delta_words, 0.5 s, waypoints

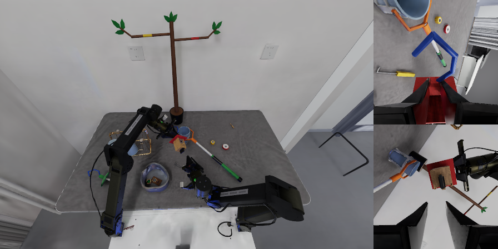R 21 661 381, -28 7 96, -57 -82 -11, 27. L -54 667 530, 76 65 -7, 65 -75 12, 16. Camera 880, 0 73 68, 100 -1 0

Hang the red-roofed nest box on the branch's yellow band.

R right 56 down 20 away 18 tipnear 22 cw 3 tipleft 26 open 9 L right 14 up 11 away 49 tipaway 33 cw 10 tipleft 3 close 16
